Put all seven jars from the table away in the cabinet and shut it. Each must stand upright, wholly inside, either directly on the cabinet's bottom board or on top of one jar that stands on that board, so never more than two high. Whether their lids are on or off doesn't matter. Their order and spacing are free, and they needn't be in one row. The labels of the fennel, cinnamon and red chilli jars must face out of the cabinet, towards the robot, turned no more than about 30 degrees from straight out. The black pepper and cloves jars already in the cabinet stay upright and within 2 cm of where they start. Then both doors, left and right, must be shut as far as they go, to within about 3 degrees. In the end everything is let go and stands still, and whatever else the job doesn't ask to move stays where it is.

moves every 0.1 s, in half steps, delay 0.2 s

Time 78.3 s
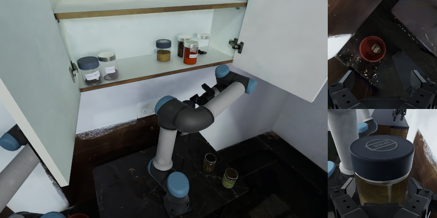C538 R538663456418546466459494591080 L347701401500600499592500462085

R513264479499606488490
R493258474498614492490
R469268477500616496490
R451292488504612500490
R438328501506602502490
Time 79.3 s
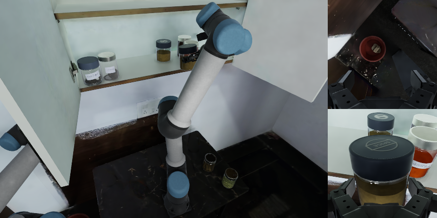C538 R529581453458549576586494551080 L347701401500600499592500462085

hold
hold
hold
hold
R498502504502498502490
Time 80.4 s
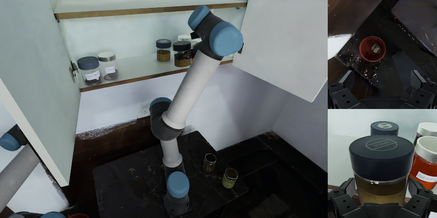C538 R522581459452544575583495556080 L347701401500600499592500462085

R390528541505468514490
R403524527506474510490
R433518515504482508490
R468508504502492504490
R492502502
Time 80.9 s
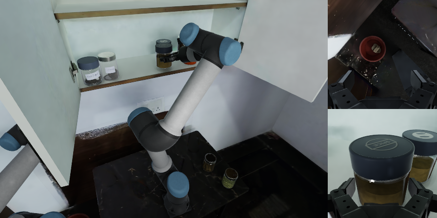C538 R500587468431535563567500574080 L347701401500600499592500462085

hold
hold
hold
hold
R498504500
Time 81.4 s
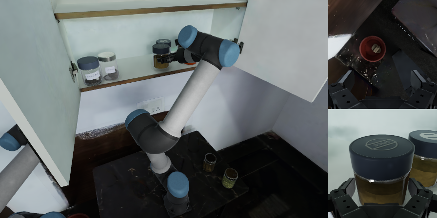C538 R497588469429534562566500575080 L347701401500600499592500462085

R498508500
R498510500
R500508500
R500504500500500500514
R500502500500500500505
R500500500500500500505
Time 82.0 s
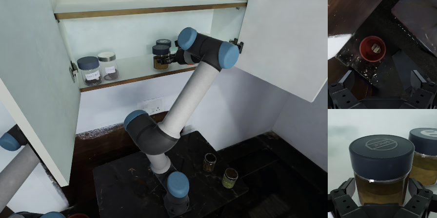C538 R497589469429534562566500575080 L347701401500600499592500462085

R500500498
R500500498
R500502500
hold
hold
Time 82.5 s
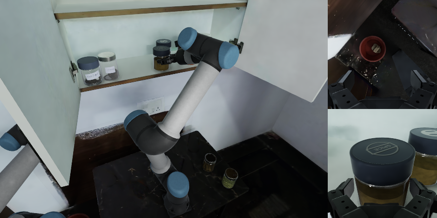C538 R497589469429534562566500575085 L347701401500600499592500462085

hold
hold
hold
R506492494
R513482489
R519476485
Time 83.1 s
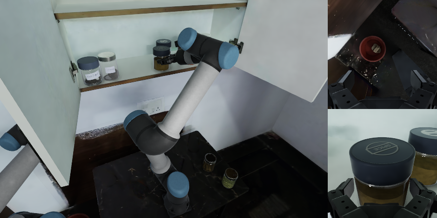C538 R497590469429534562566500575085 L347701401500600499592500462085

R519476485
R521478485
R515484489
R508492494
hold
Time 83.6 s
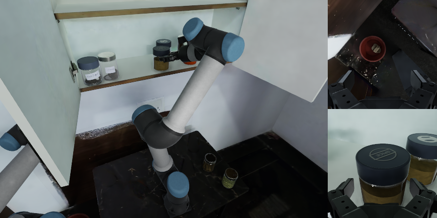C538 R501585465429534562566500575085 L347701401500600499592500462085

hold
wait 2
R512512495502498492500
R539540478505496472500
R574578453507492446500
R603606431503488430500
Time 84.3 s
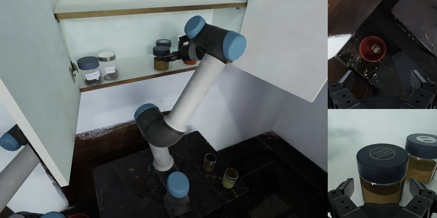C538 R502585464430536561565498576085 L347701401500600499592500462085

R614614415500484426500
R604602417495484436500
R571570437494488456500
R531532469495496480500
R506508492
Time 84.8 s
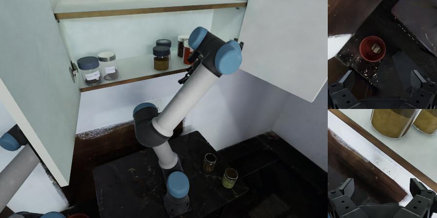C538 R526609447451568554546467582085 L347701401500600499592500462085

hold
hold
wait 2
R506506498500496500500
R526528493494486500500
R555558487488470499500
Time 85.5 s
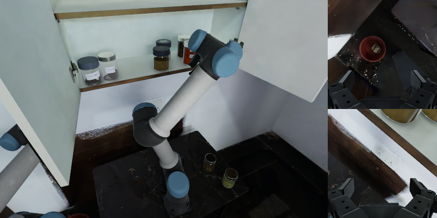C538 R527610446452570554545467583085 L347701401500600499592500462085

R583596484482454499500
R605630483478440499500
R619664486474428499500
R625696492472416499500
R624722500470406501500
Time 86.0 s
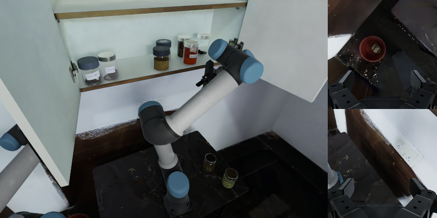C538 R542628443440575529518477596085 L347701401500600499592500462085

R616744508470398503500
R604758513468392506500
R585764518469392511500
R565760521467392512500
R547748520469396513500
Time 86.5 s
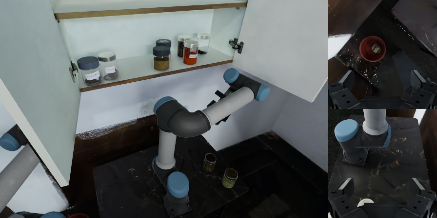C538 R569680444443573463445499584085 L347701401500600499592500462085

R529728517469402513500
R517702515471412515500
R506672510473424513500
R500640508477436511500
R496602504482452507500
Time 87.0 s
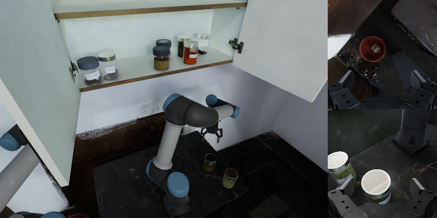C538 R578732448484555418402504522085 L347701401500600499592500462085

R496562504488470505500
R498528502494488504500
R498508500
hold
hold
